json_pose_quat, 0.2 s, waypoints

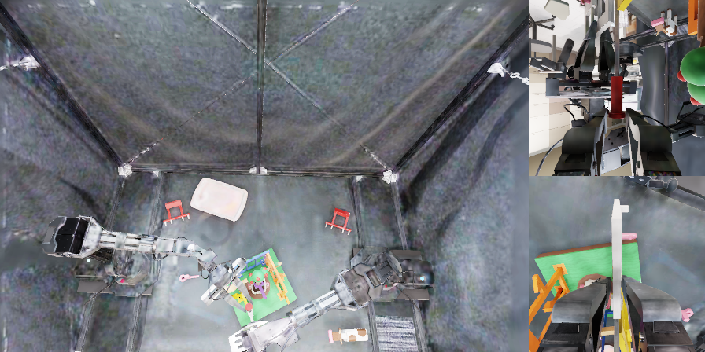R -203 0 182, 8 2 -100, -30 95 0, 8. L -141 23 308, -64 -71 -29, 75 -67 -1, 19. Camera -197 -1 1249, 44 -2 -90, 2 -100 3
{"right": {"position": [-0.203, 0.000, 0.182], "rotation": [0.040, -0.152, 0.988, 0.006], "gripper": 0.008}, "left": {"position": [-0.141, 0.023, 0.308], "rotation": [0.240, 0.732, 0.331, -0.545], "gripper": 0.019}}

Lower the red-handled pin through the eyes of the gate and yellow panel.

{"right": {"gripper": 0.000}, "left": {"position": [-0.141, 0.022, 0.300], "rotation": [0.239, 0.731, 0.333, -0.545], "gripper": 0.000}}
